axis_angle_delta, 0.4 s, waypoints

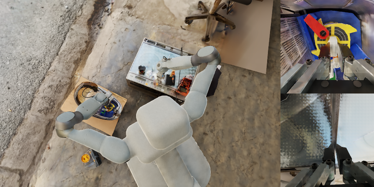R 468 -431 220, 31 -42 -85, 82 57 1, 6. L 402 214 123, 1 -1 -100, -91 -42 0, 12. Camera 23 89 1531, 23 -13 -96, -49 -87 0

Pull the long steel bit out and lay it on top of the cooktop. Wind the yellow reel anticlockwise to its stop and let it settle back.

right position: 0.1 -0.4 -1.6; rotation: -0.94 -0.20 -0.29 0.6; gripper: 0.0
left position: -0.2 0.3 0.1; rotation: 0.01 0.02 1.00 37.5; gripper: 0.6
